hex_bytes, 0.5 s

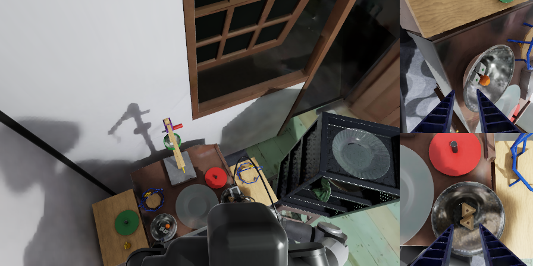R 160 1262 248, -19 86 46, 92 0 39, 39. L -203 1291 56, -8 82 57, -11 -57 81, 34. Camera 1342, -1 89 46, 100 1 0

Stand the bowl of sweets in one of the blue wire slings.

796870704801937AC69C07F583483B802806804FFF
